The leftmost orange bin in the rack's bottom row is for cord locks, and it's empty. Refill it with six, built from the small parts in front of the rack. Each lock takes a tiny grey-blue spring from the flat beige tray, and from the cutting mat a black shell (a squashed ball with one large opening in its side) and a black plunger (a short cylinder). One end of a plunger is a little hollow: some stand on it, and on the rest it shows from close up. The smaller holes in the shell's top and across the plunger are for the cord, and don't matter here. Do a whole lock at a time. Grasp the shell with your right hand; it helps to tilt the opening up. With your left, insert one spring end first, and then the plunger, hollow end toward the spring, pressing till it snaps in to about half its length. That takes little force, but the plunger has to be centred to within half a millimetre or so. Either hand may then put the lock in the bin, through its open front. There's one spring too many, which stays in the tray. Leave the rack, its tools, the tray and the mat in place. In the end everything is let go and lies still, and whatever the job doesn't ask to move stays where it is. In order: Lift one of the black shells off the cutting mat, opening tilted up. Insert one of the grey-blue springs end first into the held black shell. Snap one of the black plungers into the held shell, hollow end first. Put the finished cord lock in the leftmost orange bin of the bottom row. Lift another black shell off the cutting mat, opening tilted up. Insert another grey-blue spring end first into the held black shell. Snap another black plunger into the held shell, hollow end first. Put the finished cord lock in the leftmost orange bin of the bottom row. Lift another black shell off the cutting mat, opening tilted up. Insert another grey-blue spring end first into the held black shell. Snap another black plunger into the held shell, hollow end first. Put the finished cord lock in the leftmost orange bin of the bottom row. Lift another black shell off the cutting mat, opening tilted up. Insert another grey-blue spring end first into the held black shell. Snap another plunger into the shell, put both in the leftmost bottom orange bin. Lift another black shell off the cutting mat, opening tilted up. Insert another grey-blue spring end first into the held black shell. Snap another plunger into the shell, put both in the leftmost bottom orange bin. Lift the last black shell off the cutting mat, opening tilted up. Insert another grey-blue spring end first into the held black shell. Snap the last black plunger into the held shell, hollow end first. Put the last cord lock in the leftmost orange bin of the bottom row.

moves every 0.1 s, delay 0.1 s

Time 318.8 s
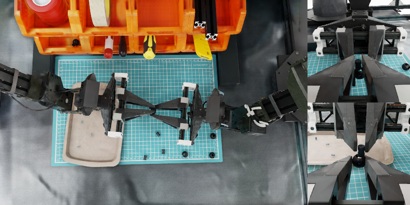C579 R504681280401503511511499599014 L506675280600499491491499400005

L500504498
L499504498
L499504498
L498504498
L498504498
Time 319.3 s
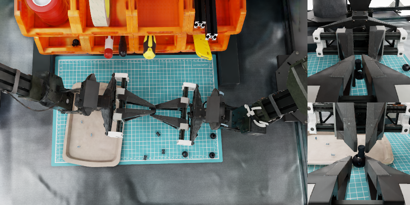C579 R504681280401504511511499599014 L507676280600498491491499400005

L498504498
L499505498
L499505498
L499505498
L499505498
L499505498
L499504498
L499504498
L499504498
L499503498
L499503499
L499503498
L499503499
L499503499
L499503499
L499503499
L499503499
L499499499
L500494499
L499494499
L499495499
L499496498
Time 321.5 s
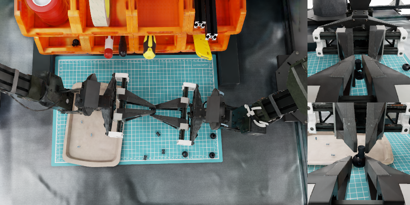C579 R504681280401503511511499599014 L507676280600499491491499400005

L499496498
L499498498
L499499498
L498501497
L498502497
L498502498
L498503498
L498503498
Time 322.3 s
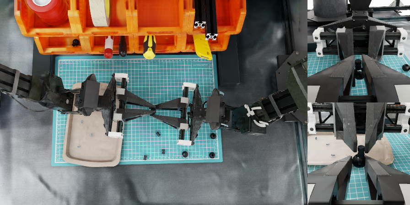C579 R504681280401503511511499599014 L507676280600498491491499400005

L498503498
L498503498
L497503498
L498504498
L498503498
L498503498
L499503498
L498503498
L499503498
L498503498
L499502498
L499503498
L499502498
L499502498
L498503498
L499502498
L499502498
L499503498
L499503497
L499503496
L498503495
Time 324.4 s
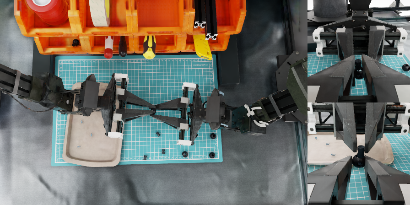C579 R504681280401504511511499599014 L507676280600498491491499400005

L498503495
L498503494
L498503494
L498503494
L497503495
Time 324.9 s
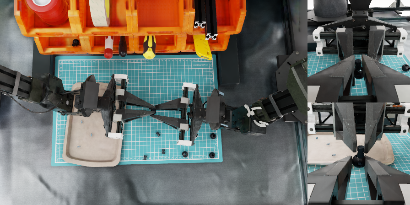C579 R504681280401503511511499599014 L506676280600498492492499400005

L497502495
L497498496
L497498497
L497498497
L497498496
L497498497
L498498497
L498498497
L498498497
L498498497
L498498497
L498498496
L498498496
L498498497
L498498496
L498498497
R500501501500508500490 L498500497
R500501502500517500490 L498502497
R501502502500522500490 L498502496
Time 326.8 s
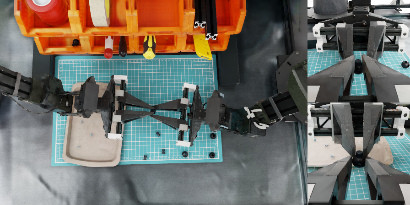C579 R503681280401503516516499599014 L506677280600499492492499400005

R501503502500524500490 L499503496
R501503502500524500490 L499503497
R501503503500524500490 L499502497
R501503501500524500490 L499503497
R501503502500525500490 L499503497
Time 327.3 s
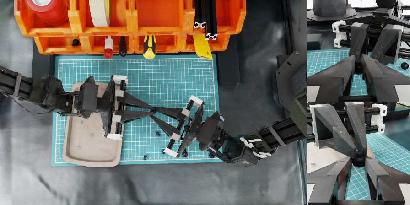C579 R504680280413503549549499587014 L506677279600498492492499400005

R501502502500525500490 L499502497
R501502502500524501490 L499501497
R501501502500516501490 L499501498
R501502502501508501490 L499501498
R501501502501503500490 L499501498
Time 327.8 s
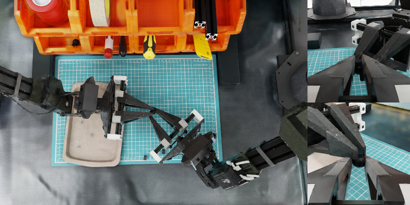C579 R504681281431504573573499569014 L506677279600498491491499400005

R500501502 L500501498
L499501498
L499501498
L499501498
R501501502 L499501498
L499500498
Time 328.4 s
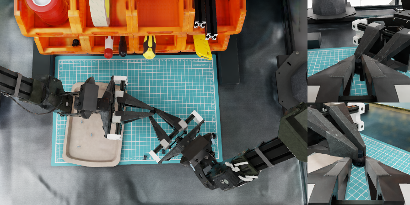C579 R504681281433503574574499567014 L506677279600499491491499400005

L499500498
L500501498
L500501498
L499500498
R500500501501500500515 L499500498
R500500501501500500515 L499500498
R500501501500500500511 L500500498
L501498500
R498499501 L501498500
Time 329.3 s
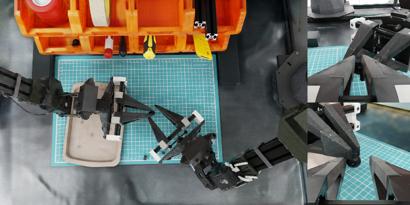C579 R505681281434503575575498566027 L505678278600499491491499400005

R498499501 L501498500
R499499500 L501498500
L501498500
L501498500
R505498492496493501500 L490491497495503505495
R512497484492486502500 L478486493491506511495
R518496480487484501500 L473482496488506515495
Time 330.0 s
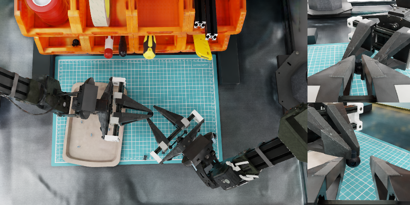C579 R503681280429503570570502571029 L504677277599503488489496401005

R525502481486485498500 L471484500488505518495
R519504484484485498500 L476482506490502518495
R514503488482486499500 L481479515491499517495
R512503490480488499500 L481479522493495518495
R511504491480489499500 L480479524495494519495
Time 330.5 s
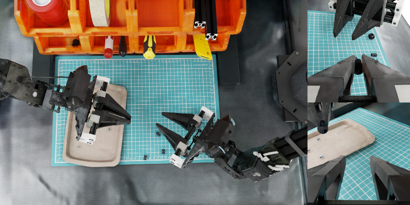C579 R510681275416516552554521581029 L491673274592531477485475404005

R511505492479490498500 L479479522497491518495
R511506494479491497500 L480479523499489517495
R510506496479493496500 L480481520499486516495
R510506495480494496500 L482479518500485515495
R511506495479495495500 L484477514499483513495
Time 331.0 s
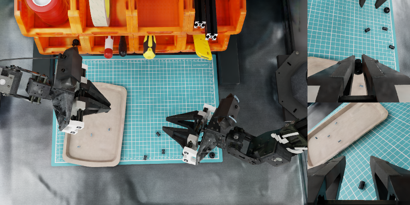C579 R513682273410531532544548576029 L479669281580559487507470405005

R512506494479496495500 L486476514499482512495
R512507495479497494500 L487475516503481510495
R512507495479497494500 L487475516505481509495
R512507495480498493500 L488477516505480507495
R512507495480498493500 L489478516506479506495
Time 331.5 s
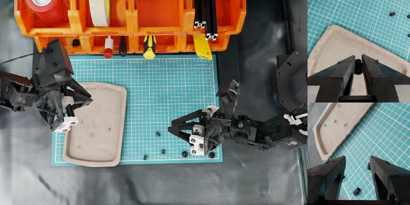C579 R517683272411543515544570557029 L469664285565575508537478410005

R512507494480499492500 L490479518506478503495
R513508494480499491500 L491479518506478501495
R513508493481500490500 L492481520506477499495
R513508493481501489500 L493481520507477498495
R514508492482501489500 L493483521508478497495
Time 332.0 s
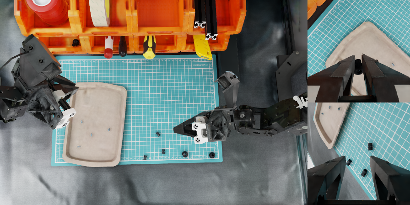C579 R520684270416554500552580531029 L462659291553577535565490425005

R514508493482502488500 L494485520509478497495
R515508492483502487500 L494486519509479496495
R515508491483503486500 L494486519510479495495
R515508491484503485500 L494486518512479494495
R515508491485504484500 L494486518513480494495
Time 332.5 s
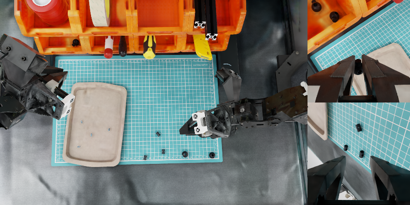C579 R525685268426566487566575503029 L456655298540568561585497447005

R515508491487505483500 L495487518513481494495
R513506489487505483500 L495488519513481494495
R512505488487507482500 L498490523514480495495
R512504489487507481500 L499491526514480496495
R512504490489508481500 L500493529513479497495
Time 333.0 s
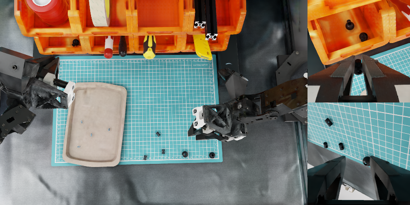C579 R532688266442579478582555482029 L453652305525551582596501471005

R513503490491508481500 L501494533513478497495
R513504492494507481500 L502499534511481498495
R512503494495507481500 L502503534509483498495
R512504496497508481500 L501509530505489498495
R511504496499507483500 L502511525502493497495
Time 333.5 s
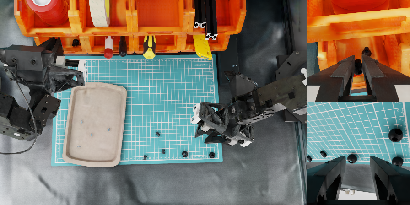C579 R537689264462589475589528463029 L452653317504536593600503495005

R509505496500505485500 L501512521501496498495
R507505496500502490500 L500508515501497499495
R508506496502505488500 L499503511
R511507496504508484500 L499500508
R510507495504505486500 L499499508500497498495
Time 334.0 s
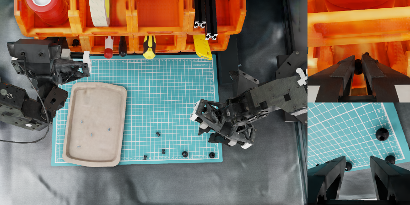C579 R539690265473594479588515455029 L453657321502534594600502497005

R511506494505503488500 L499499507500497498495
R512506493506504487500 L499499507500497498495
R512506493507504487500 L499499506
R513506493508504487500 L500499503
R513505494510505487500
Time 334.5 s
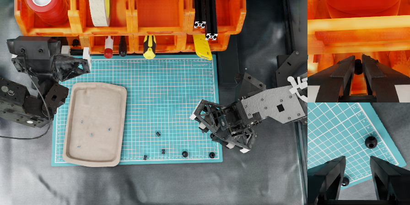C579 R543691266489599490583504444029 L453657323500534594600501499005

R512506494510504488500
R509505494506501492500
R507504493502499495500
R505503493501499496500
R505503493500499496500
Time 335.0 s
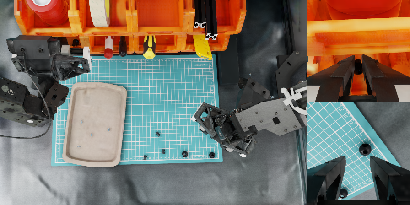C579 R545691267497600500580502440029 L453657323500534594600501499005

R506504493500499496500
R506503492500499496500
R504502493
R503501496
R501501499
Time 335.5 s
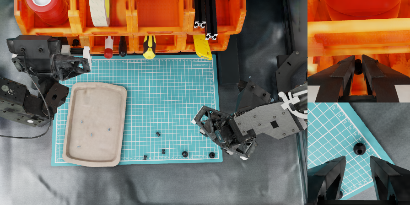C579 R546692265500600500580500441028 L453657323500534594600501499005

hold
hold
L500500500500500500514
L500500500500500500506
hold
hold
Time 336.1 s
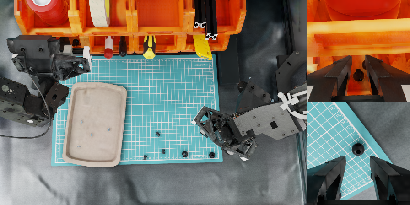C579 R546692265501600500580499440028 L453656323500534594600501500013

hold
hold
hold
hold
hold
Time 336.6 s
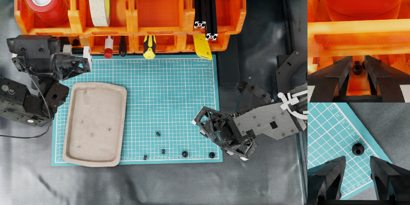C579 R546692265501600500580499440028 L453656323500534594600501500011

L500492487498506498500
L500484473496512495500
L500487460495517497500
L500496456495520501500
L499502466496516504500
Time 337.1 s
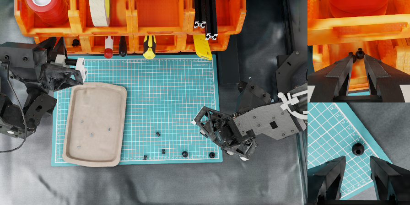C579 R546692265501600500580499440028 L454652316511537592599495490011

L498508470494513509500
L499512470491513513500
L500516471489512515500
L502517472487511516500
L503518475487510516500
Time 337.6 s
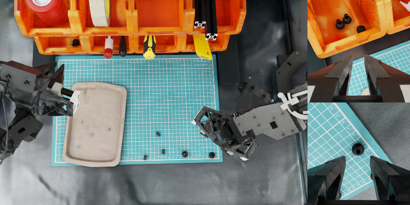C579 R546692265501600500580499440028 L454657301524552582594509467011

L503519476487510516500
L503520476487510517500
L502521476486511517500
L503521476486511516500
L503521476486511515500
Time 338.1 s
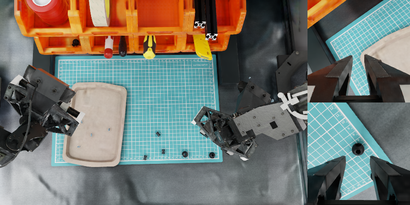C579 R546692265501600500580499440028 L455665291520572566583524449011

L503521476486511514500
L503521476486511514500
L503521475485512513500
L504521474485512512500
L504522474485513511500
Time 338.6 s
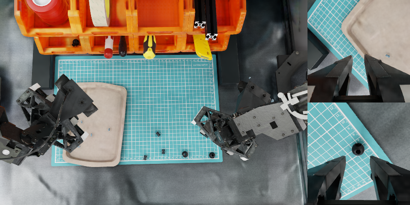C579 R546692265501600500580499440028 L455673282513587548568528432011

L504522473484513511500
L504523472484513510500
L504522472484513509500
L504521473484513507500
L504518475486511506500
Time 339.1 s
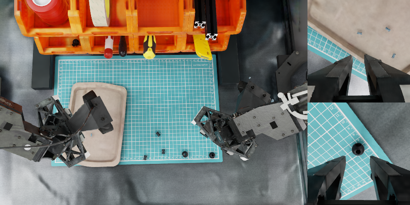C579 R546692265501600500580499440028 L457683270503597524544520412011

L504516479488509504500
L503512482490507503504
L503510485492505501500
L503507487493504501500
L503506488494504501500
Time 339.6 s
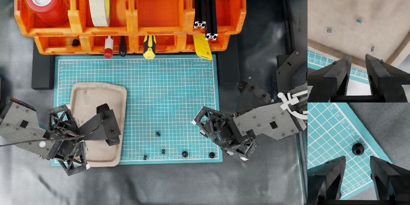C579 R546692265501600500580499440028 L457689263499600509531509405014

L503506490494504500500
L503505490494503500500
L502505491495503500500
L502505492496503500500
L502502494497502500500
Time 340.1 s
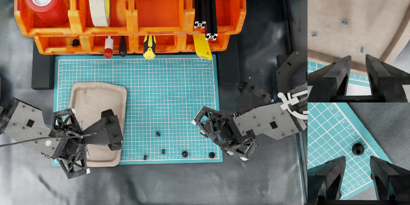C579 R546692265501600500580499440028 L458692260498600503526503403014

L502501495
L502499496
L501499497
L501500497
L501500497
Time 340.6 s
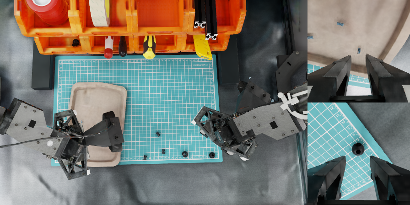C579 R546692265501600500580499440028 L458692260498600502525502403014

L501499498
L501499499
hold
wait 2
R500505500500499501500 L501504501500502500500
R500509500 L501507501500504500500
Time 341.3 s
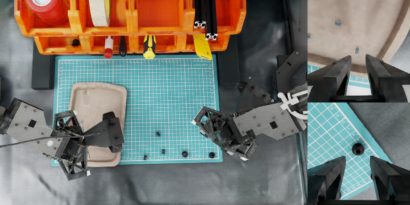C579 R546692265501600500580499440028 L458692259498600501525501403014

R501511501500498500500 L500509501500504500500
R503511502 L499509502500504500500
R504509502 L497508502500503501500
R504509502 L495508502
R504510502 L494509502
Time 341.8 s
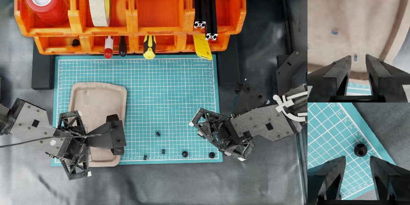C579 R545695264499600500581500442028 L460694259500600500519500402014

R504512502 L494511502
R505509502 L495509503
R505505502 L495506502
R505504502 L495504502
R505503502 L494504503
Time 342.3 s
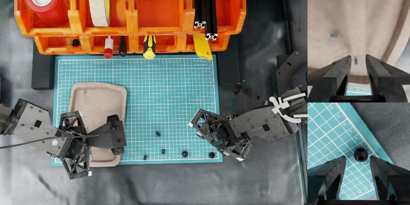C579 R545698264499600500581500442028 L460696259500600499519499402014

R504503502 L495504502
R505503503 L495504502
R503502502 L495504502
R502501501 L497502501
hold
hold
